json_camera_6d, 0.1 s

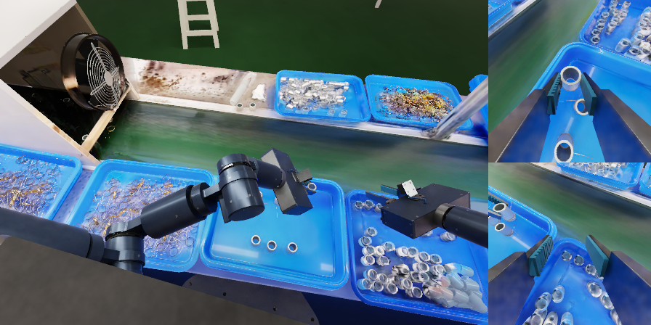R 358 79 622, -29 -18 94, 92 -33 22, 43. L 184 72 660, 67 21 71, 28 81 -51, 24. Base. Head 14 57. Camera 675, 1 -53 -85
{"right": {"position": [0.358, 0.079, 0.622], "rotation": [-0.268, -0.929, -0.254, 0.920, -0.325, 0.219], "gripper": 0.043}, "left": {"position": [0.184, 0.072, 0.660], "rotation": [0.685, -0.540, -0.489, 0.281, 0.815, -0.508], "gripper": 0.024}, "base": [0.000, 0.000, 0.000], "head": [0.251, 1.000]}

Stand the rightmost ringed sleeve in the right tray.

{"right": {"position": [0.359, 0.079, 0.622], "rotation": [-0.268, -0.929, -0.254, 0.920, -0.325, 0.219], "gripper": 0.043}, "left": {"position": [0.206, 0.096, 0.651], "rotation": [0.697, -0.503, -0.511, 0.220, 0.828, -0.516], "gripper": 0.018}, "base": [0.000, 0.000, 0.000], "head": [0.251, 1.000]}
